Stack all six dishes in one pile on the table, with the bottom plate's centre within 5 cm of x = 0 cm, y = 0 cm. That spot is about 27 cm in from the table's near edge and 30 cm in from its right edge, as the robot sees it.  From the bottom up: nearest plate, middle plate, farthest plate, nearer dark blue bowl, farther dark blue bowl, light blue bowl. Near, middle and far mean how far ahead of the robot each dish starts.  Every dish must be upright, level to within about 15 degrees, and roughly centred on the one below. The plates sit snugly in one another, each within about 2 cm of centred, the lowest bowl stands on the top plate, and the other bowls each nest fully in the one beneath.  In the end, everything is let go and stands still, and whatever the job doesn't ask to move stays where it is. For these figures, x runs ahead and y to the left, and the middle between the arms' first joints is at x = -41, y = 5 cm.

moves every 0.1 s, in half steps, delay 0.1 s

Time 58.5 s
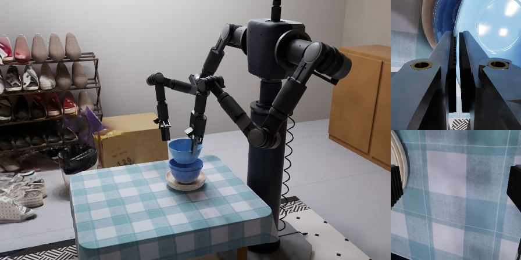C520 R462705758513593465468538587073e512654835 L498689688489597522450476583002e560645623

hold
L500522500
L501544498
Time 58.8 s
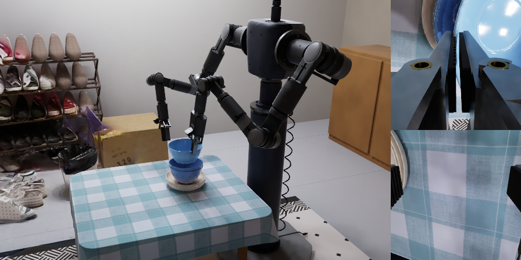C520 R462705758513593465468538587073e512654835 L497689688488597522451475583002e561645623

L504562495
L503570497e541534517
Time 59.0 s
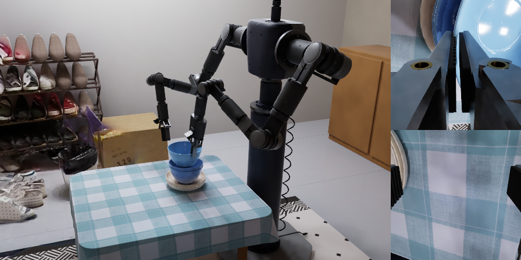C520 R462705758513593465468538587073e512654835 L497694688488597522451475583002e563647622

L505556498e536532524
L507538505
